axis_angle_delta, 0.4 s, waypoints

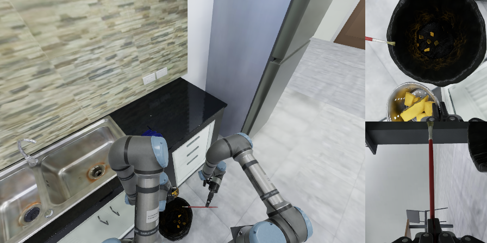R 263 -161 -385, -85 53 0, -1 -1 -100, 5. L 347 105 -305, 6 -6 -100, -13 99 -7, 6. Camera -53 5 872, 68 -3 -73, -8 -100 -3

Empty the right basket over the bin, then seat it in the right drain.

right position: 0.0 0.0 0.0; gripper: 0.0
left position: -6.1 1.2 -8.3; rotation: 0.56 0.14 -0.81 11.5; gripper: 0.0
